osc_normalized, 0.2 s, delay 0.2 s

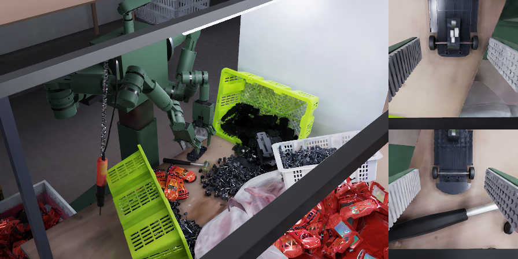R 287 45 61, -3 41 -91, 100 10 1, 68. L 280 145 43, 1 -8 -100, -100 -9 0, 69. Camera 1213 -1298 1292, -46 68 -56, 83 56 0

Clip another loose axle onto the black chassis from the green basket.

[0.000, 0.000, -0.003, 0.000, 0.000, 0.000, -0.65, -0.002, -0.004, -0.003, 0.000, 0.000, 0.000, -0.65]
